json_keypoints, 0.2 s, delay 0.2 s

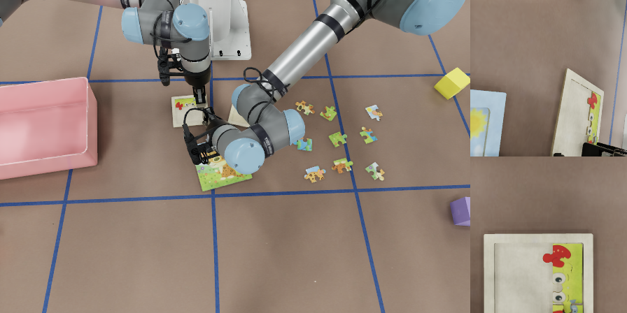R 295 -40 17, 0 0 -100, -100 -8 1, 37. L 374 -22 17, -68 -29 -67, -62 -26 74, 0. Camera 849 2 815, -41 6 -91, 6 100 4
{"right": {"points": [295.2, -39.9, 137.4, 323.0, -37.9, 17.2, 266.2, -42.4, 17.5]}, "left": {"points": [456.5, 13.0, 97.1, 368.3, -24.4, 24.1, 380.6, -19.3, 9.3]}}

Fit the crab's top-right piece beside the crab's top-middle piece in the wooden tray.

{"right": {"points": [295.3, -40.1, 137.4, 328.9, -37.6, 17.2, 260.4, -43.0, 17.5]}, "left": {"points": [456.5, 13.0, 97.1, 368.2, -24.4, 24.2, 380.7, -19.2, 9.2]}}
